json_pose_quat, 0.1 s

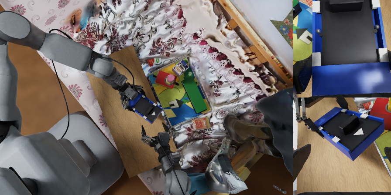R 402 -106 267, 20 74 -64, 82 -49 -30, 100. L 413 2 194, 6 -72 -69, -96 -23 15, 88. Camera 438 -45 1390, 2 5 -100, 78 -63 -1
{"right": {"position": [0.402, -0.106, 0.267], "rotation": [0.318, -0.816, -0.394, -0.279], "gripper": 0.100}, "left": {"position": [0.413, 0.002, 0.194], "rotation": [0.295, 0.738, -0.548, 0.262], "gripper": 0.088}}

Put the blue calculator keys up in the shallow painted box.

{"right": {"position": [0.400, -0.104, 0.288], "rotation": [0.365, -0.820, -0.331, -0.291]}, "left": {"position": [0.409, 0.008, 0.220], "rotation": [0.340, 0.755, -0.483, 0.285], "gripper": 0.048}}
